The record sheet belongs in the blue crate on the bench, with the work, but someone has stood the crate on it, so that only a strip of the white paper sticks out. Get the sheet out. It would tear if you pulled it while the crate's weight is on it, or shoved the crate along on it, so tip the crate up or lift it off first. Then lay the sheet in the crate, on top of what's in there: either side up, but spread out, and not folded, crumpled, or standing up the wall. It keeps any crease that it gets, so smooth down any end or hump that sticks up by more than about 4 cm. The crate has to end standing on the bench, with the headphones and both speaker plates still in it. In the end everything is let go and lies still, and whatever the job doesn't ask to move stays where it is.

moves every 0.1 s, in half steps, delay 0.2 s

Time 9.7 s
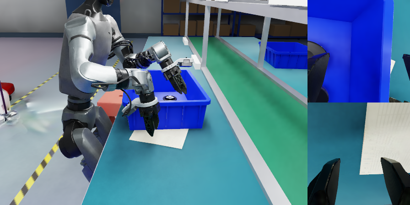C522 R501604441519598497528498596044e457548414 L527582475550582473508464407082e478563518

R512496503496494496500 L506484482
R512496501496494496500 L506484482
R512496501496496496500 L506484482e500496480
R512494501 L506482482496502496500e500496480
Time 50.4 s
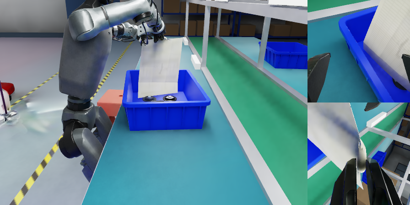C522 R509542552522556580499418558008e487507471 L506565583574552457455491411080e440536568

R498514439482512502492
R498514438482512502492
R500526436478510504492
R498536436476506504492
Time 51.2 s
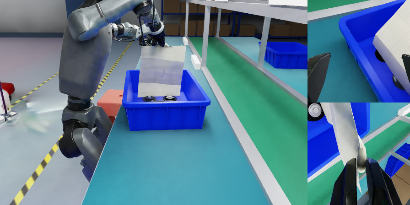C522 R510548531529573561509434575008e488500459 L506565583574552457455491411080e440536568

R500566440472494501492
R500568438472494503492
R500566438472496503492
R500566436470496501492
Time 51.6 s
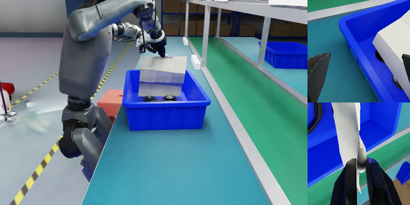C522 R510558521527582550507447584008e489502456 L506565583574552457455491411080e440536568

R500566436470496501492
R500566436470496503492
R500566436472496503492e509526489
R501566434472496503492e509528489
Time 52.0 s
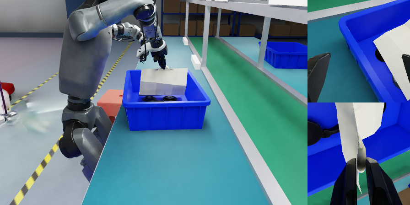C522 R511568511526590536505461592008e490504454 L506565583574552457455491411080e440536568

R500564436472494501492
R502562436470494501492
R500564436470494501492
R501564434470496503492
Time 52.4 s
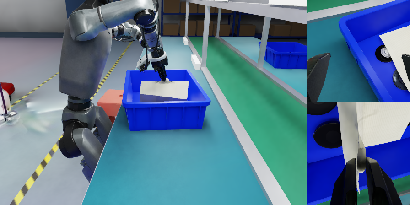C522 R511578501524595522503476597008e491507453 L506565583574552457455491411080e440536568

R499564434470496503492
R500558438472496503492
R499544452478496502492
R500538460482496500492e504526496
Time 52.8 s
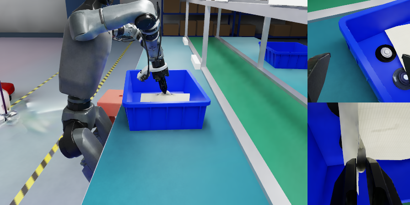C522 R511588491522597507501492600008e492511454 L506565583574552457455491411080e440536568

R498536464484496500492e504526496
R497534468486496501492
R498524476488496501492
R494524479490498503492
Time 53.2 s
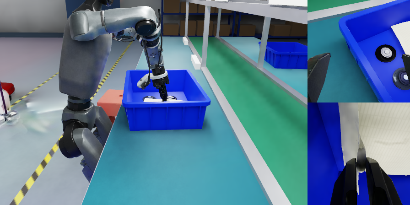C522 R512594485522598499500501600008e492515454 L506565583574552457455491411080e440536568

R494522479492498503492
R494522479492498501492
R496518481492498501492
R496518483492498501492
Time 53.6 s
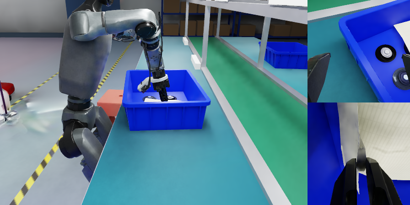C522 R512597483522597495499505600008e493517455 L506565583574552457455491411080e440536568

R496518483492498501492
R494518483492496503492
R494516483492498501492
R494514483494498501492
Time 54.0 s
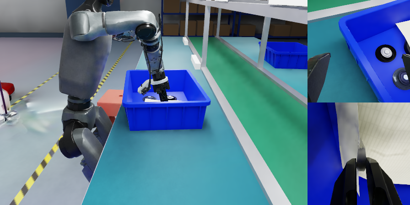C522 R512599482522597493498508600008e493518456 L506565583574552457455491411080e440536568

R493510485
R493508487
R493508487
R493508487
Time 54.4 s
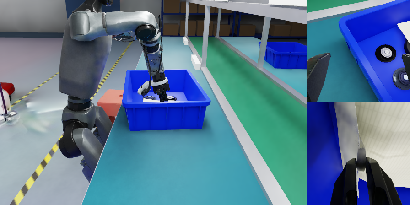C522 R512600482523597492498509600008e493519456 L506565583574552457455491411080e440536568

R495506489
R497504494
R497504494
R496504496
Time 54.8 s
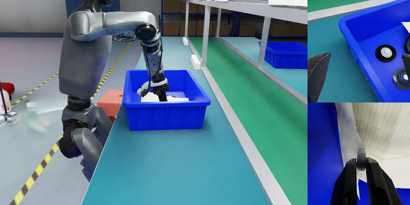C522 R512600481522597491497510599008e493519456 L506565583574552457455491411080e440536568

R498502496
R498502496
R498502496
hold
R500464504512502501492
R499426510524502500492
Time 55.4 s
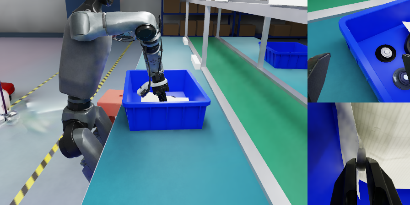C522 R512600481522597491497510599008e493518455 L506565583574552457455491411080e440536568

R495398526534500501492
R494392542538498500492
R488394555540496502492
R488394561540496500492e477458453
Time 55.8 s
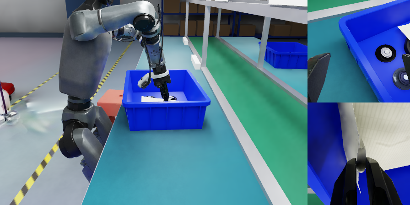C522 R513589479522597500501499600008e491510448 L506565583574552457455491411080e440536568

R491394571540498500492e480470464
R492392578538498498492
R494394582537498496492
R494394584537498496492
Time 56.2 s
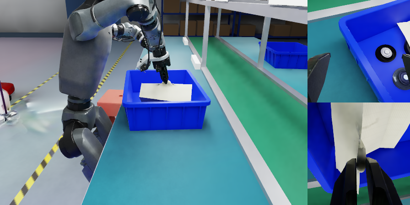C522 R512572486522596520503479598008e487503440 L506565583574552457455491411080e440536568

R494396584539500496492
R494392582539500496492
R496390582539502496492
R498388582539502496492e497492508
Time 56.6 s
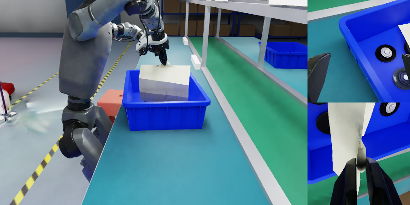C522 R511557497523590536504462592008e485498439 L506565583574552457455491411080e440536568

R498394584539504496492e502496516
R495400588539502494492
R495420592535502493492
R494434596533504493492
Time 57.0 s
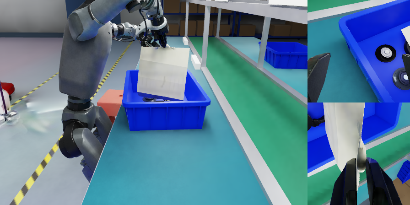C522 R511542509524582552506446584008e485497441 L506565583574552457455491411080e440536568

R497452570525502494492
R499460566523504494492
R498468576523504494492
R495472592525504494492e512518562
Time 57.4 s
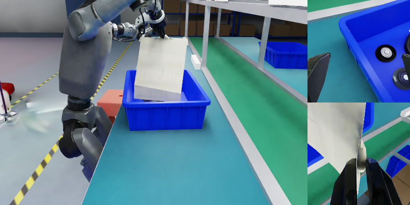C522 R510536521527575561507436576008e486497448 L506565583574552457455491411080e440536568

R499470592527506495492e508522563
R499474590527504493492
R503472585525504492492
R502478581523504494492
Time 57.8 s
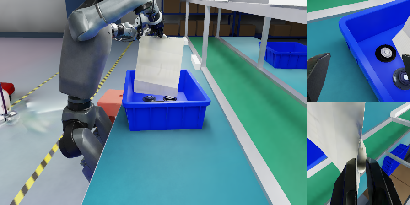C522 R508537535528570566509430571008e488500458 L506565583574552457455491411080e440536568

R502480577523502494492
R505476551519502494492
R506476545517502494492
R500482544515500495492
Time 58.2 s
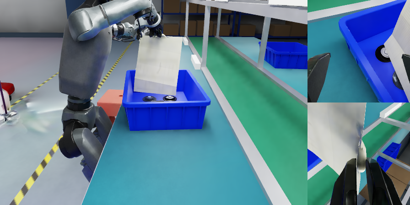C522 R507539547530564571508424565008e487504468 L506565583574552457455491411080e440536568

R493488550514500497492
R499482534512500497492
R503480528512500497492
R501480528512500497492
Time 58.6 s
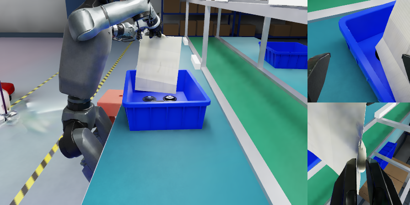C522 R507540553531561573508422562008e485506474 L506565583574552457455491411080e440536568

R495484530510498497492
R500480524510500497492
R498480522510500497492
R498480522510500497492
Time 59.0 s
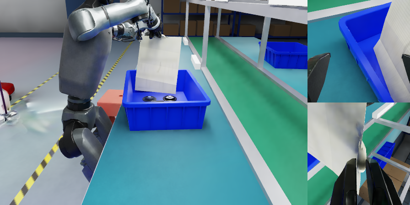C522 R507540556531560574508421560008e484508476 L506565583574552457455491411080e440536568

R498480522510498497492
R498480520510498497492
R498480518508498499492
R496482516508500499492
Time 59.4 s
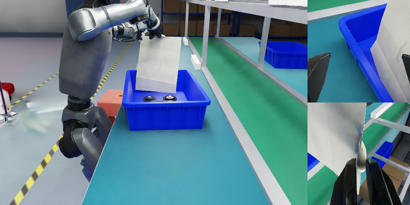C522 R507541558531558575508420559008e483509478 L506565583574552457455491411080e440536568

R499480512508500499492
R497480510508500499492
R497480508508500499492
R497480508508500499492
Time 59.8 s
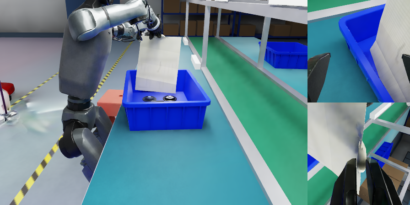C522 R507541559531558575508420559008e483509479 L506565583574552457455491411080e440536568

R497480510506498499492
R501484506
R502488504
R496494504
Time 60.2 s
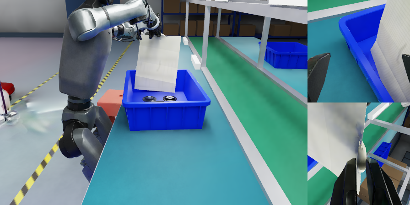C522 R507540560531556576508418557008e483509479 L506565583574552457455491411080e440536568

R498496502
hold
hold
hold
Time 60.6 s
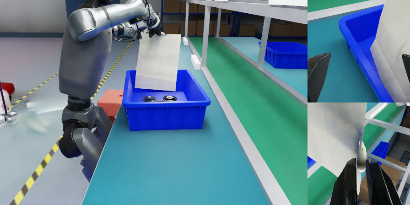C522 R507538560531556577507418557008e483509479 L506565583574552457455491411080e440536568

R508510497500490500492
R515520493500480500492
R522534480498476500492
R521540472496476500492
R510548461494484499492
R503552454492492499492
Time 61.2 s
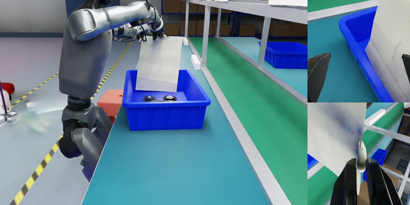C522 R509542559523555580501418557008e485511476 L506565583574552457455491411080e440536568

R495556447492496499492
R491556449490496501492
R491556449490496501492
R491554451492496501492
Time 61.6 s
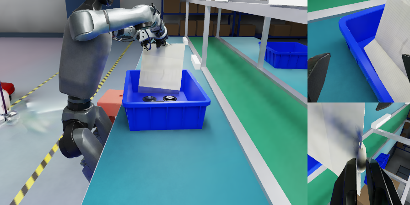C522 R511550550520558579498420559008e489514469 L506565583574552457455491411080e440536568

R491556449492498501492
R495552447492498501492
R493554447490498501492e510526461
R493552449492498501492e508528461
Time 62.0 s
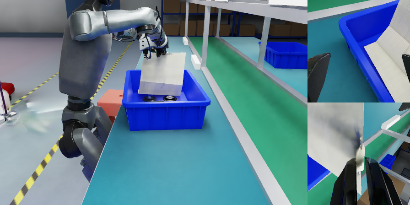C522 R511558541519562576498423563008e491515462 L506565583574552457455491411080e440536568

R491550451492498499492
R493546453492496499492
R493552451492496501492
R493554449492496501492
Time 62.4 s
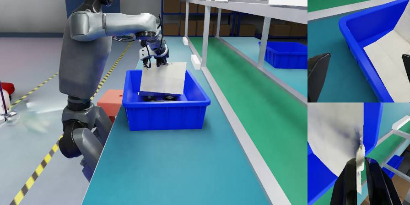C522 R512567531520565573498426567008e493519455 L506565583574552457455491411080e440536568

R491552449492496501492
R487552450490496501492
R489552449490496501492
R489554449492498501492
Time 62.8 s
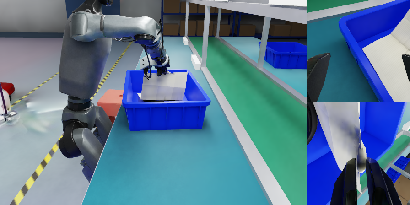C522 R512576522520569570497429570008e493522449 L506565583574552457455491411080e440536568

R493554447492498501492e493526469
R489554449492496501492
R491550451490496501492
R493548451488496501492
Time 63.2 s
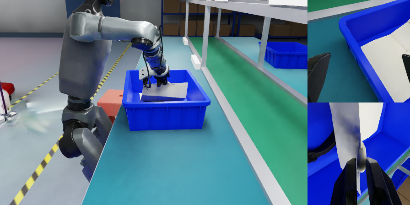C522 R512585512520572566497433574008e492524444 L506565583574552457455491411080e440536568

R491548451478498502492
R491546453470498501492
R491534467476498502492
R491528473474498501492
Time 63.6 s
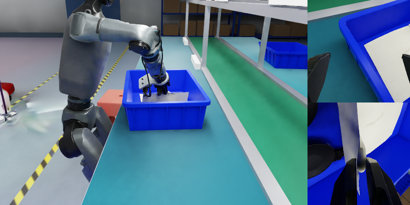C522 R512592503520578560496440580008e491526441 L506565583574552457455491411080e440536568

R489532469470498503492
R490536463466500503492
R490534463472502503492
R492530463474504503492
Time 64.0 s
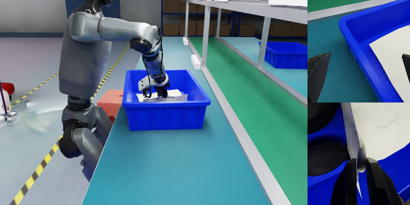C522 R512595501520584551492449586008e492525443 L506565583574552457455491411080e440536568

R493528465476504504492
R490518483483500504492
R491514487486500503492
R491514487488500503492
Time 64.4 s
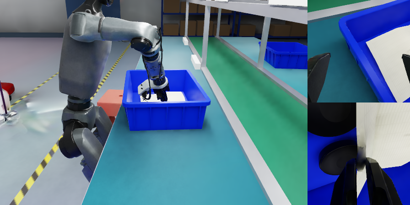C522 R512599496521590538494462592008e492525445 L506565583574552457455491411080e440536568

R493512487488500503492
R495512487488500503492
R493512489488500503492e500508502
R491510491492500503492e498508500
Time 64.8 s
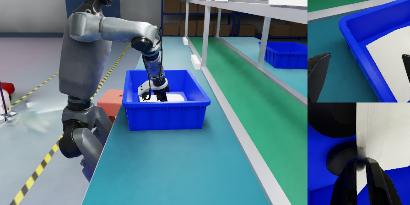C522 R512600494521592532494468595008e492526446 L506565583574552457455491411080e440536568

R492504497
R494502497
R494502497
R494502499
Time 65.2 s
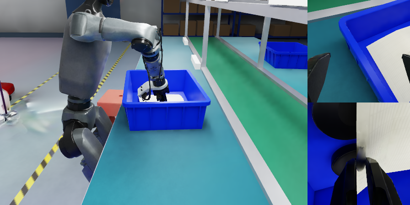C522 R511601493520594529495472596008e492526446 L506565583574552457455491411080e440536568

R494502499
R496502500
R496502502
hold
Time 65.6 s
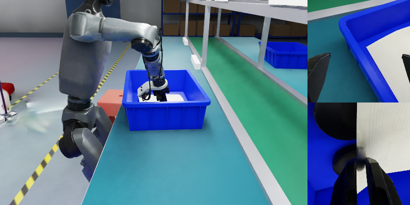C522 R511601492520594528495473596008e492526446 L506565583574552457455491411080e440536568

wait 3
R500500500500500500518
R500500498500500500518
R500500498500500500514
hold
hold
